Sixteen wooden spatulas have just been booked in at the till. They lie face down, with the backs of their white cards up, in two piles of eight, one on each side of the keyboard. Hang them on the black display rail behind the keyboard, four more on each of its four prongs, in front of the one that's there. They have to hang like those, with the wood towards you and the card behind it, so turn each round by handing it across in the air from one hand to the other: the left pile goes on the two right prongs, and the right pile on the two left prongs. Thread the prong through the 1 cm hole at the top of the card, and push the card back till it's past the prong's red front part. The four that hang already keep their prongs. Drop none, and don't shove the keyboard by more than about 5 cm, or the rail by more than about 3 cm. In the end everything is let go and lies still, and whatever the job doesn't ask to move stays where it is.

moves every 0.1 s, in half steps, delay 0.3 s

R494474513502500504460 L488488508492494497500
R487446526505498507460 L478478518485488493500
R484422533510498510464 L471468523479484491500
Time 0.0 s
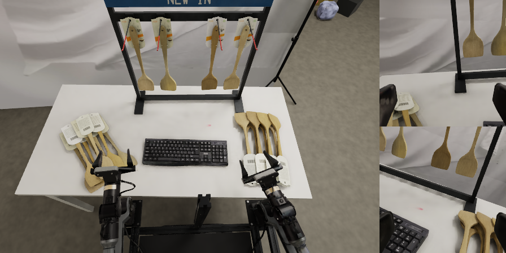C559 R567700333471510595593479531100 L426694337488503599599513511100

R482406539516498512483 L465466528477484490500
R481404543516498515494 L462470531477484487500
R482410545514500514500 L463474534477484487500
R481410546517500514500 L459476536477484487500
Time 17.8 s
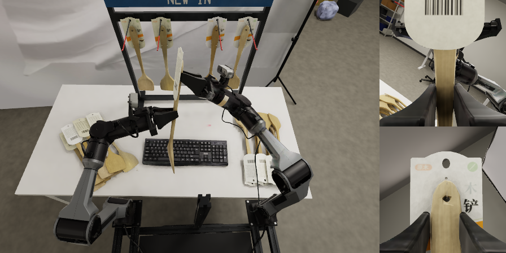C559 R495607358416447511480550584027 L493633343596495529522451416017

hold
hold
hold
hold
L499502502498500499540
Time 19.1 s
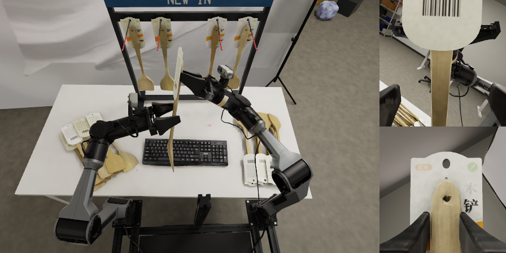C559 R494608359416447512481548586027 L492633343596494529522450416095

hold
L499500502
L497500500500498500500
R514514511502512497490 L475514518495486503500
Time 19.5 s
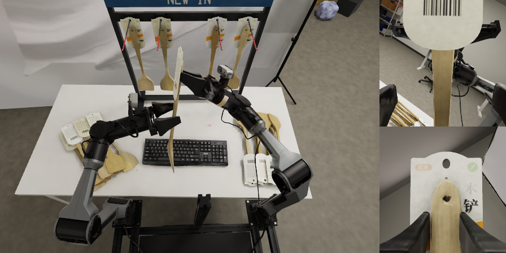C559 R494608359416447512481549585027 L492633343596494529522450416099

R528526525505524494490 L454526535491476508500
R531522525505524494490 L455526534491476508500
R536516526509530495490 L455534534488476511500
R534514525511534493490 L453542537486476514500
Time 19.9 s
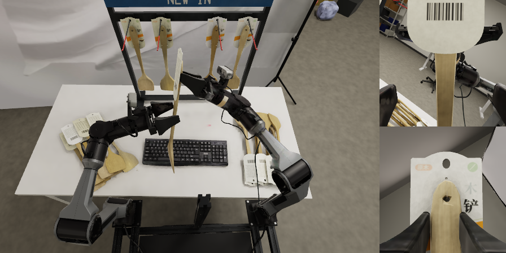C559 R495610360416448514483550585027 L490634345595495532525449418099

R532512521511532493490 L457540535487478513500
R533514523511534493490 L453544537484478513500
R534516522511536493490 L449548541483476515500
R532514518509534495490 L452544538484478513500
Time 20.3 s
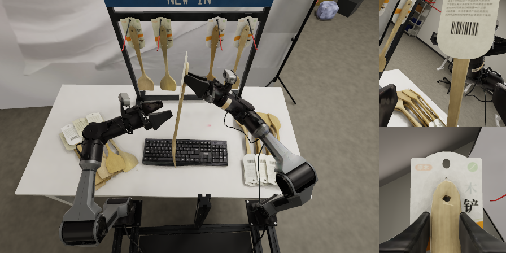C559 R499615364416451525498548588027 L483639352589503545539446425099

R535516517511536493490 L448548540483476515500
R538516517511536493490 L442552541480476515500
R536514513509532492490 L445550538482476513500
R537514511509532492490 L439550538480476515500
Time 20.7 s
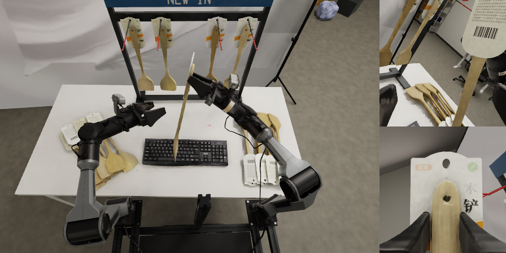C559 R503620368419454536514545588027 L476645357584511553550444434099

R538514510510534490490 L435550537480476515500
R537510509510532490490 L437544534483476515500
R539510508510534490490 L434540532483476518500
R541512507509534492490 L429538531483476518500
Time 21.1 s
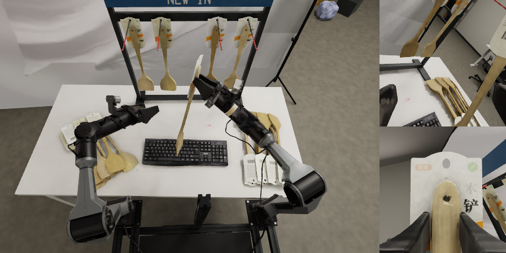C559 R508625372425457550533541585027 L466654363575524562562442448099

R537510504509530492490 L434534529485478516500
R541508507507532491490 L429536528483476515500
R546506506509534489490 L422534527482476516500
R542502505507532491490 L426530525485476516500
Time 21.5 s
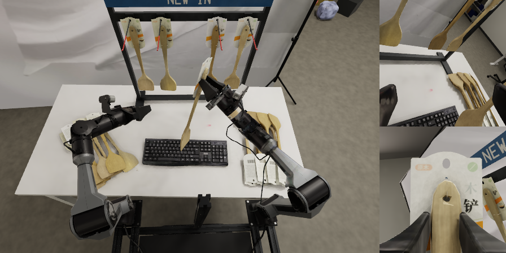C559 R514629375433460562551536578027 L456662368565537567572443461099

R546500506509532492490 L423530523483476518500
R548500507509532492490 L420532521483476518500
R546498506509530489490 L421528519485478516500
R546496506509530489490 L418528519485478516500
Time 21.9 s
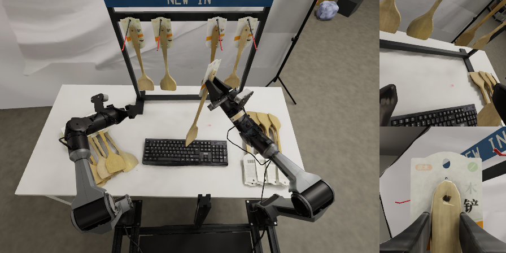C559 R521633377442462572565532569027 L445668371554549569580445476099

R549492506509532489490 L414528518483476518500
R547492505509530489490 L418526516483478518500
R549490506509532489490 L416526515483476518500
R551488507510532487490 L414526516483476518500
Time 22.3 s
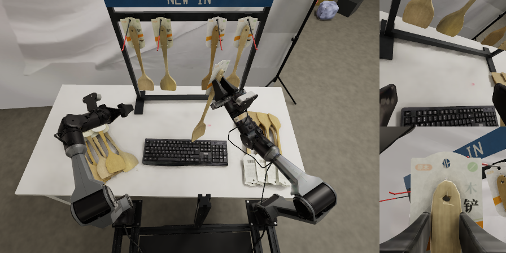C559 R527635379452463579576527559027 L435673374544558569585449488099

R549486506510530487490 L415524514485476516500
R552482505510530487490 L411524516483476518500
R555480505512532489490 L408526516483476518500
R557478505513532487490 L409526515483476518500
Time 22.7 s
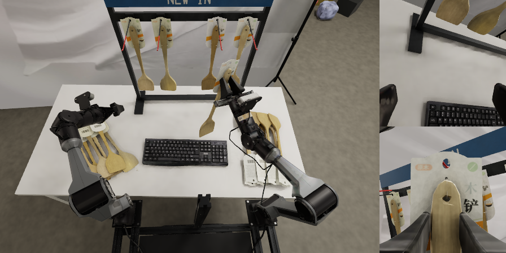C559 R535636382465465587588520544027 L421679376530570565590457504099

R562476506513534487490 L409526512483476518500
R562476506511534486490 L408528513483476518500
R560476505510534487490 L409526512486476517500
R561476507510534487490 L408528513485476519500
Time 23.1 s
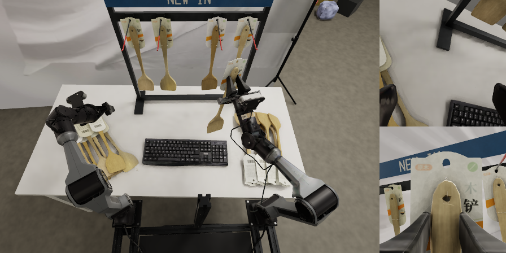C559 R542636384476465591594513530027 L408685378518579559592465518099

R562472509511534486490 L406528512485476519500
R561472510511534486490 L409528512485476519500
R546472513510526490490 L410528510485476519500
R532478518508518493490 L410528510487478520500
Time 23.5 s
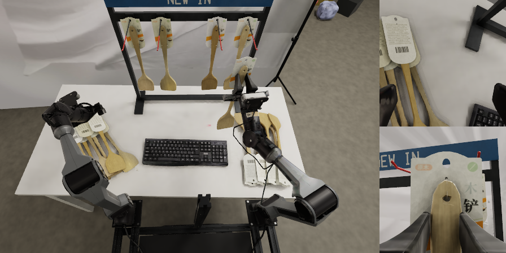C559 R550636386487465593598507516027 L397691379508585553592473530099

R522480517507512495490 L414526511488478518500
R514480511507508495490 L434514509493484515500
R511480509508506496490 L443510508494486513500
R508480506507506498490 L450506509497488513500
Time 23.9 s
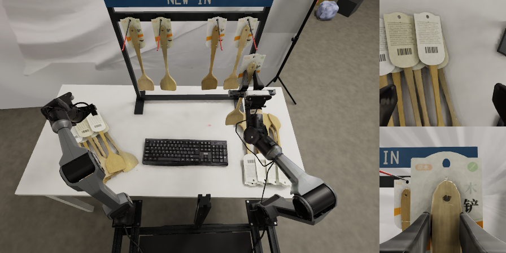C559 R557635389498464593600501503027 L384698380496590543589484542099

R508480506507506498490 L453504508497488513500
R506480505508504496490 L457502506497488513500
R508480503508504496490 L461498507498490512500
R506480502507504498490 L464496507500492510500
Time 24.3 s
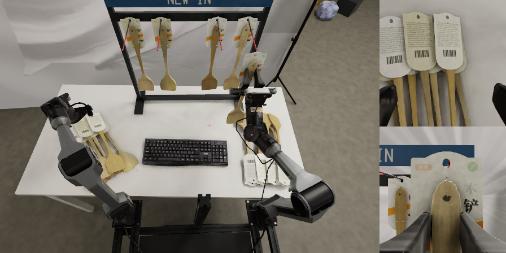C559 R559635391500464593600501500027 L376703381489592537587491549099

R504478501508504496490 L468494508500492510500
R504478501508504496490 L469494506500492510500
R504478501507504498490 L471494505500492510500
R504478501507504498490 L475494506501494508500
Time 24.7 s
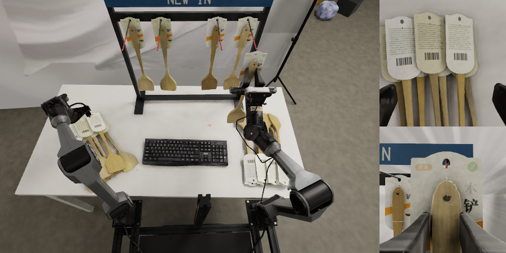C559 R559635392501464593600501499027 L371706382484593532585496553099

R504478501507504498490 L481492505501496508500
R504480498507502498490 L485488503502496507500
R504482498507502498490 L486486504504498508500
R504482498507502498490 L488486506505498507500
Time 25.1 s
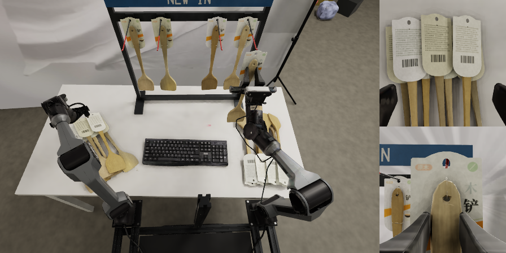C559 R559635393501464593600501499027 L369707382482594530584499555099

R502482497507502495490 L489486504505498507500
R501484498505502497490 L489486504505498507500
R501488498 L490486503503498505500
R501492498 L493488502
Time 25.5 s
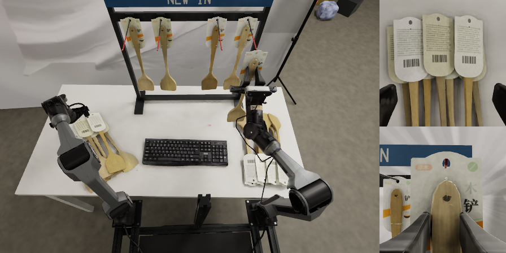C559 R560634393502463593600501498027 L368707382481594530583499555099

L496490502
L499494502
hold
hold
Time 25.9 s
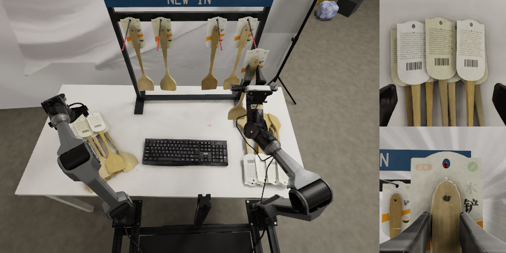C559 R560633393502461592600500498027 L367706382479593530583500556099

hold
R500502503 L522518502495502503460
R499502507 L544538502487502507460
R498502509 L553550504484502508460
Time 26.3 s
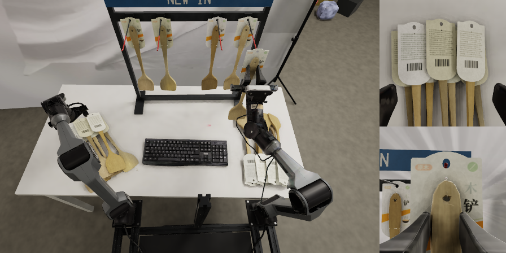C559 R560632393502461592600500498027 L367706382479593531583500556099

R498502509 L559562503482504506479
R499502507 L557568502482504506491
R501502506500502500490 L551564500482504506500
R501502506 L547572499485502506500
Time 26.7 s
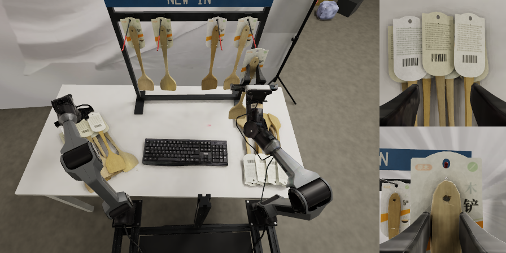C559 R560633393502461592600499497027 L372710383475593526583507555049

R499502507 L541584497483502505500
R501502506 L537584496485502503500
R501504506 L528592494485502503500
R502504507 L521590493488502503500
